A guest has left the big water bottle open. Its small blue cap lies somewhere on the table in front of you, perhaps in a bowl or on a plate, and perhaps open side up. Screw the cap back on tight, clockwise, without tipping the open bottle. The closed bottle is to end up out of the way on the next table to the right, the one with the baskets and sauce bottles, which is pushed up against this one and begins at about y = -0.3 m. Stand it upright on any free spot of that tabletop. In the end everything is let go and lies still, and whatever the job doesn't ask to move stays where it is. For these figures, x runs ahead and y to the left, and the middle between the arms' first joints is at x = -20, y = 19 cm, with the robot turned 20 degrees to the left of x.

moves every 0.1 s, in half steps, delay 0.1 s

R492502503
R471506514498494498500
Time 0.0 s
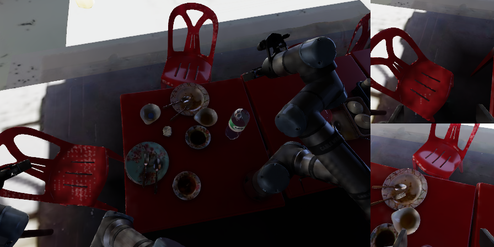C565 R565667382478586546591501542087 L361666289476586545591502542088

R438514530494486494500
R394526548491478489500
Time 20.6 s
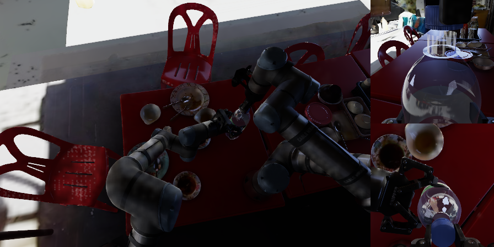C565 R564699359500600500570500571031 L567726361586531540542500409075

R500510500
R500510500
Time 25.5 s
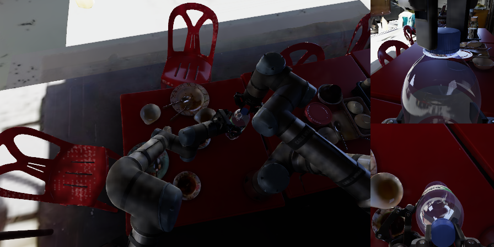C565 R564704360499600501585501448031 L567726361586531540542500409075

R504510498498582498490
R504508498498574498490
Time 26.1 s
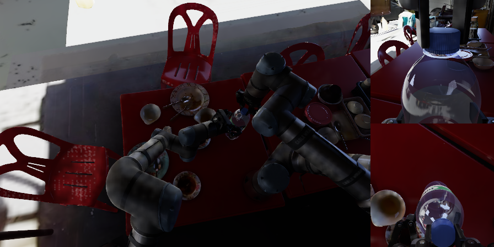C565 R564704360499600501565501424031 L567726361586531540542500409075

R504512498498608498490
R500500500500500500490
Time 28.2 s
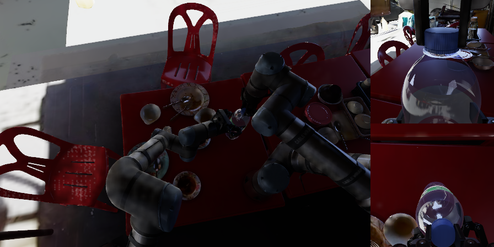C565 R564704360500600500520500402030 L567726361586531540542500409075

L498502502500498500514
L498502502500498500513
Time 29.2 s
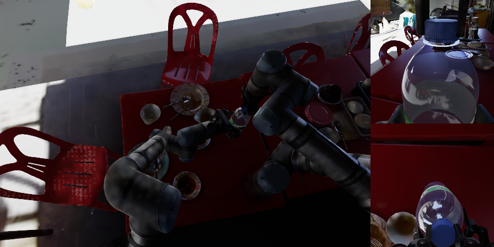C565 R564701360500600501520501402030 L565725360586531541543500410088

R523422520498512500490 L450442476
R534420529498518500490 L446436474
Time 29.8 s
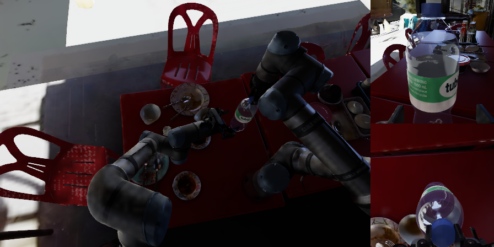C565 R569687365500600501510501401030 L556714356586531541543500410088

R547450542498526500490 L454444477
R538460533498520500490 L463456481
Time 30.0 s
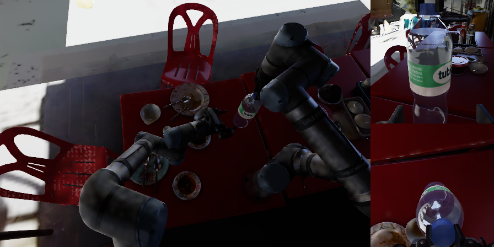C565 R573683368500600501504501400030 L552710354586531541543500410088

R524474522498514500490 L475470488
R515484511498508500490 L484482493
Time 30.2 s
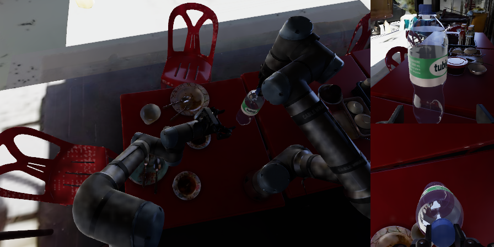C565 R575680370500600501499501400030 L550707353586531541543500410088

R508492505 L492488495
R502498502 L496492498
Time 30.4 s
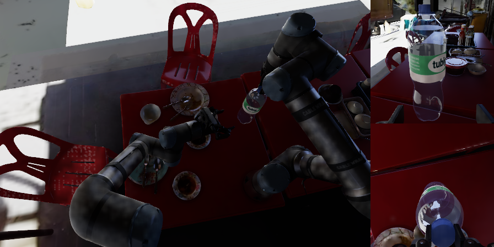C565 R576679371500600501497501400030 L548706353586531541543500410088

L498494500
L498496500
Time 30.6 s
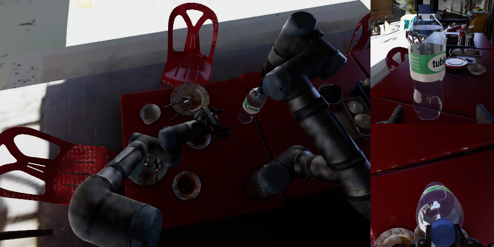C565 R577679372500600500496500400030 L548706353586531541543500410088

hold
hold
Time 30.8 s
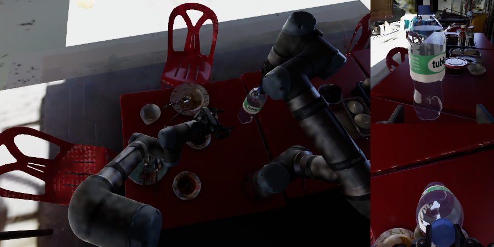C565 R577679372500600500496500400030 L548706353586531541543500410088

R508502503500506500490
R529510516500522500490
R562522535500546500490
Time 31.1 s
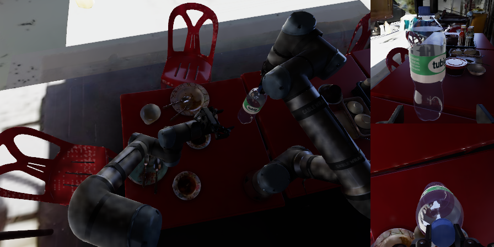C565 R577679372500600500495500400030 L548705353586531541543500410088

R600538551500574500490
R644554563500600500490
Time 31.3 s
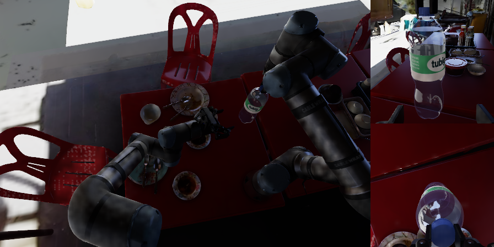C565 R580680373500600500488500401030 L548705353586531541543500410088

R684566564500622500490
R716576556500636500490
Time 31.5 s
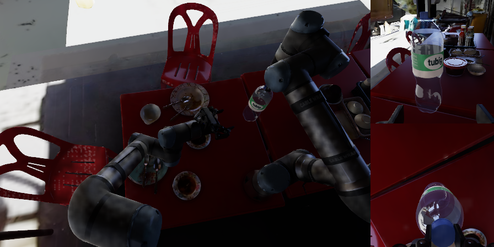C565 R587682377500600500469500405030 L548705353586531541543500410088

R738580542500642500490
R743582522500640500490
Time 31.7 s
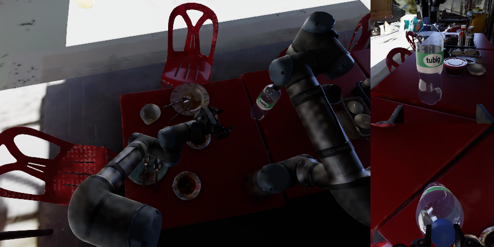C565 R600687381500600500444500417030 L548705353586531541543500410088

R731576501500630500490
R702568487500612500490
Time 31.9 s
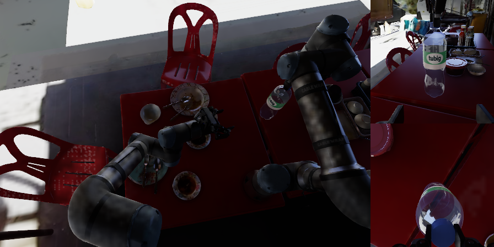C565 R614692383500600500422500438030 L548705353586531541543500410088

R654552481500586500490
R601536483500556500490
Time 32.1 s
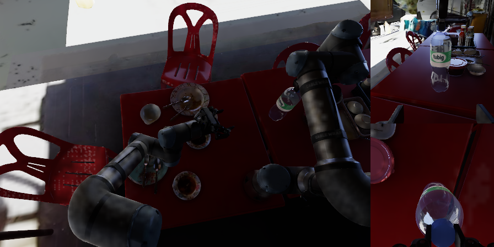C565 R627696383500600500409500459030 L548705353586531541543500410088

R559522488500532500490
R531512494500516500490
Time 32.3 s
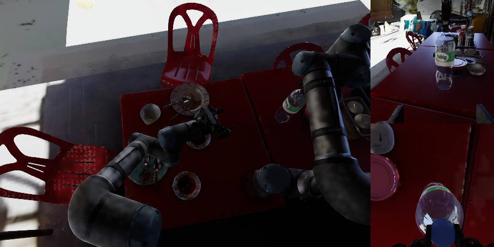C565 R634698382500600500404500472030 L548705353586531541543500410088

R514506497500508500490
R508504499
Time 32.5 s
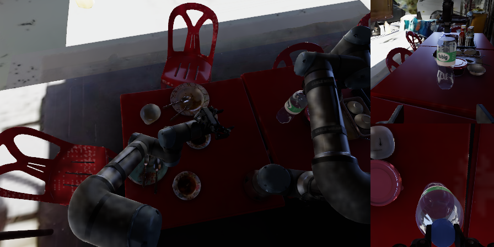C565 R637699381500600500403500476030 L548705353586531541543500410088

R504502498
hold
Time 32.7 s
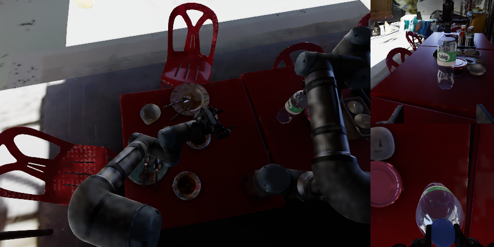C565 R637699381500600500403500477030 L548705353586531541543500410088

hold
R500504500
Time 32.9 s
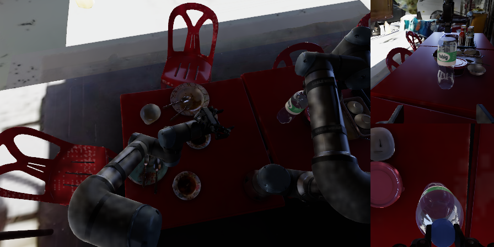C565 R637699381500600500403500478030 L548705353586531541543500410088

R498506500
R498508500
R498508500
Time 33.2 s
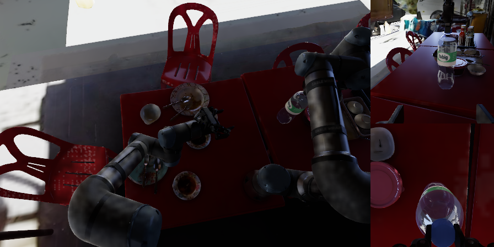C565 R637700381500600500403500478030 L548705353586531541543500410088

R498508502
R498508502
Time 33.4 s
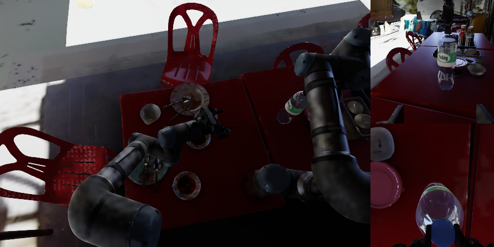C565 R637700381500600500403500478030 L548705353586531541543500410088

R498508502
R498508500
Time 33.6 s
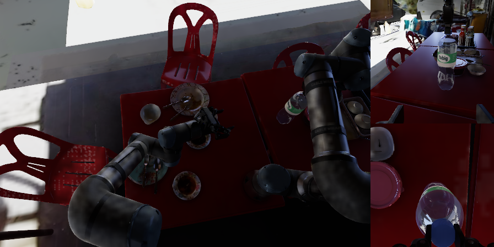C565 R637701381500600500403500478030 L548705353586531541543500410088

R500508500
R500506500
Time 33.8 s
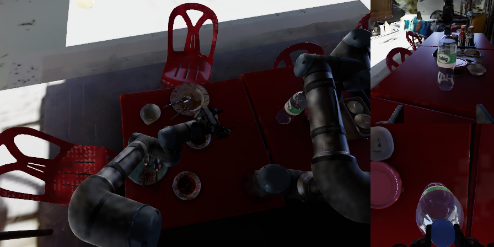C565 R637701381500600500403500478030 L548705353586531541543500410088

R500506500
R500506500
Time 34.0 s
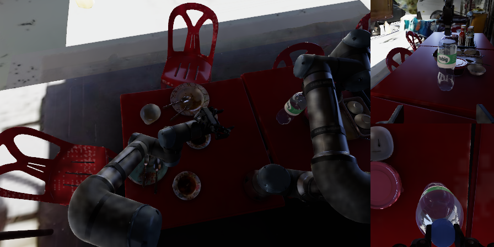C565 R637702381500600500403500478030 L548705353586531541543500410088

R498508500
R498508500
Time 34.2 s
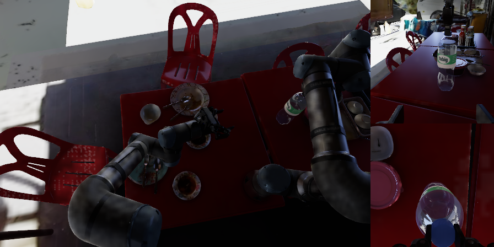C565 R637702381500600500403500478030 L548705353586531541543500410088

R498506502
R498504500
